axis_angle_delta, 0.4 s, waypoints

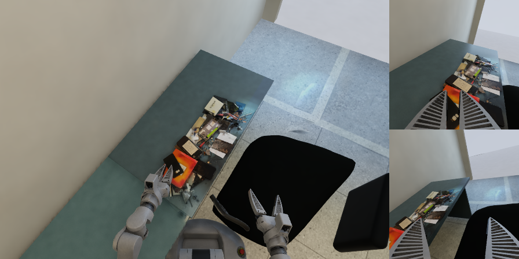R 344 -274 229, 92 -1 -38, -12 -95 -27, 119. L 478 159 198, 86 -22 -47, -18 -97 14, 22. Camera 73 11 1279, 50 2 -87, 1 -100 -1

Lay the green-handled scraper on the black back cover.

right gripper: 11.9
left position: 12.3 -9.6 -3.8; rotation: 0.46 0.22 -0.86 19.8; gripper: 2.2
